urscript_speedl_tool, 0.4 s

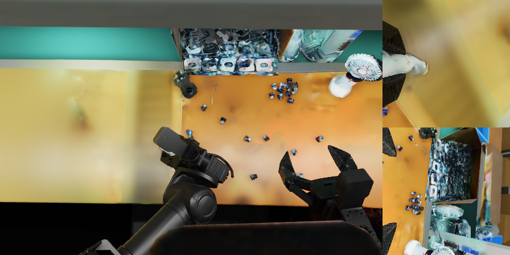R 264 756 102, -11 58 81, 99 0 14, 95. L -67 973 122, -44 85 28, 54 0 84, 31. Camera 988, 0 98 19, 100 0 0

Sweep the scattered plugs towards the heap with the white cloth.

speedl(in_tool([0.000, 0.000, 0.000, 0.00, 0.00, 0.00]), a=5) # right
rq_move(0) # right
speedl(in_tool([0.000, 0.001, 0.000, 0.00, 0.00, 0.00]), a=5) # left
rq_move(137) # left
